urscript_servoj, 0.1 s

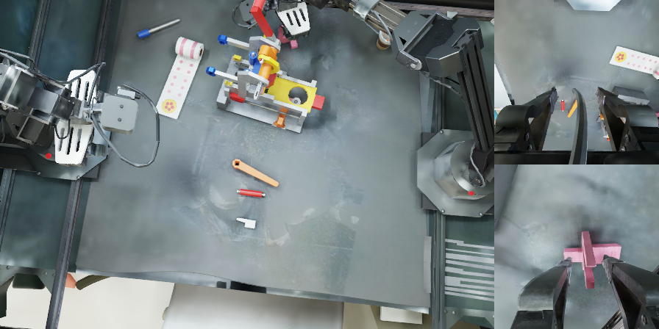R joints -37 45 -35 2 83 -59, 315 -40 42, -7 -3 -100, 92 38 -8, 31. L joints -16 -40 31 4 86 -18, -37 284 245, 1 -23 -97, 100 1 0, 48. Camera -196 22 919, 19 1 -98, 9 -100 1
servoj([-0.6542, 0.7849, -0.6060, 0.0430, 1.4431, -1.0303]) # right
rq_move(120) # right
servoj([-0.2781, -0.6939, 0.5356, 0.0737, 1.4975, -0.3074]) # left
rq_move(49) # left

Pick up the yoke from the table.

servoj([-0.6527, 0.7858, -0.5999, 0.0436, 1.4382, -1.0326]) # right
rq_move(134) # right
